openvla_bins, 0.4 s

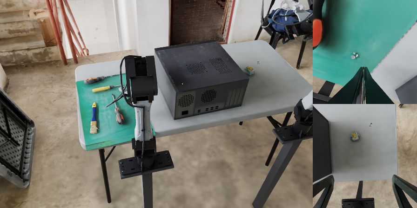R 609 -284 1175, -10 36 93, 98 -14 16, 98. L -70 35 1211, 1 73 68, 65 -52 55, 4. Camera 906, 0 -72 -69

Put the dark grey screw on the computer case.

128 128 128 128 128 128 255 128 128 128 128 128 128 1
